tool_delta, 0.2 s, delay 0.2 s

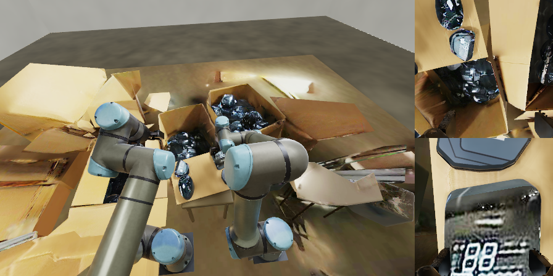R 62 901 640, 0 100 0, -95 0 -31, 87. L -274 543 476, -4 87 48, -100 0 -8, 87. Camera 1306, -2 75 66, 100 3 0

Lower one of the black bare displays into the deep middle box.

R502500507500500500499 L500500500500500500501
